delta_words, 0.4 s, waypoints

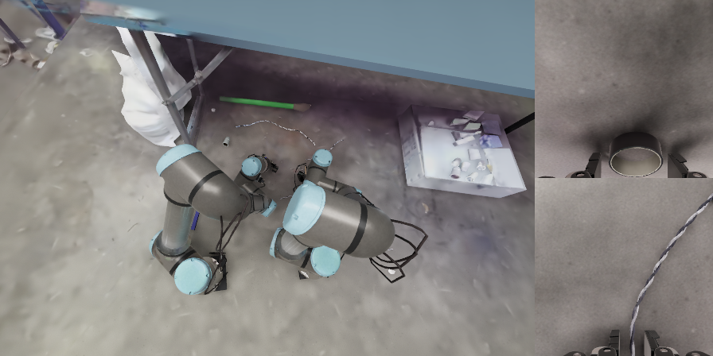R 258 1054 416, 0 100 0, -83 0 56, 24. L 65 1049 544, 30 82 49, -85 0 53, 59. Camera 1068, 5 92 40, 100 -5 0

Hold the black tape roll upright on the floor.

R right 0 tipaway 0 close 1 L down 3 tipaway 0 open 1
